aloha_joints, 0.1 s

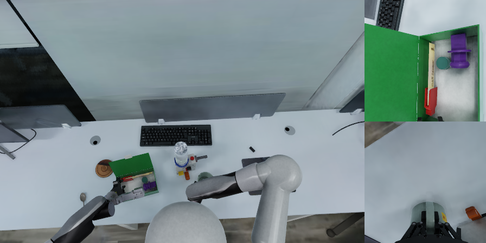R joints 106 21 -127 -119 3 36 58, 314 -89 57, 23 -12 -97, 47 88 0, 12. L joints -88 94 118 -133 -14 39 -12, 360 322 95, 62 -7 -79, -78 -22 -59, 27. Camera 55 -5 1252, 50 0 -87, -4 -100 -2
[-1.540, 1.646, 2.066, -2.314, -0.251, 0.688, -0.214, 0.39, 1.847, 0.368, -2.223, -2.076, 0.056, 0.628, 1.011, 0.18]

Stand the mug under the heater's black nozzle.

[-1.552, 1.668, 2.048, -2.329, -0.241, 0.693, -0.246, 0.41, 1.846, 0.369, -2.223, -2.076, 0.056, 0.628, 1.011, 0.00]
